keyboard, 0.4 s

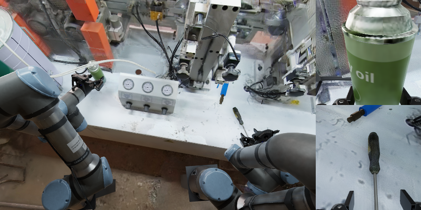R 474 952 219, -7 73 68, 94 -18 28, 68. L -348 930 547, 36 42 83, 92 0 -39, 64. Camera 994, 0 93 37, 100 0 0

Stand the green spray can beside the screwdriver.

R> r6 s5 z19 L> a6 r4 s20 k1 q4 j5 x40
